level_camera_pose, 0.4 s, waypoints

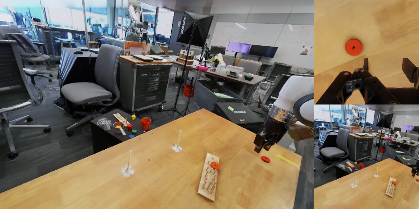R 530 395 459, 2 100 0, -95 2 -30, 58. Camera 466, 6 44 90, 99 -12 0
R633599365502600500405502470058

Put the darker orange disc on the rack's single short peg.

R645602366501600499406501467058
